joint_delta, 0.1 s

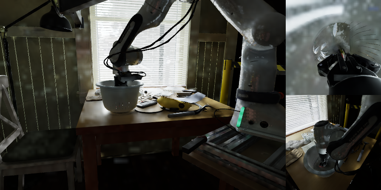R joints 29 40 -11 -105 11 145 12, 610 196 42, 0 0 -100, 0 100 0, 15. Camera -257 727 322, 76 -61 -22, -62 -78 1

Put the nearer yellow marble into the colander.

R500499500499500500500488
